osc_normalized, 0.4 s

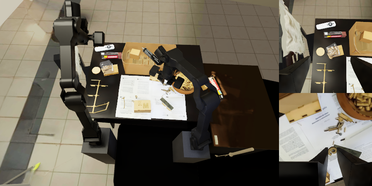R 312 -95 111, 1 0 -100, -48 -88 0, 12. L 392 303 334, 55 2 -84, 3 -100 0, 67. Camera -180 35 934, 46 1 -89, 4 -100 1

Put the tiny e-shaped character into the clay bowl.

[0.207, -0.574, -0.166, 0.019, -0.031, -0.305, 0.79, 0.000, 0.000, 0.000, 0.000, 0.000, 0.000, -0.55]
